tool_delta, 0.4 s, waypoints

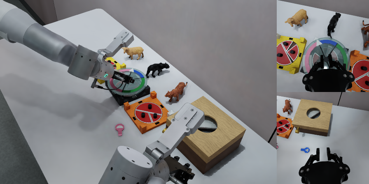R 93 565 340, 46 71 54, 76 0 -65, 21. L -41 656 736, 42 70 57, 81 0 -59, 14. Camera 717, 0 70 71, 100 0 0

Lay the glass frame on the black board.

R501500500500500500501 L492499506501500499486
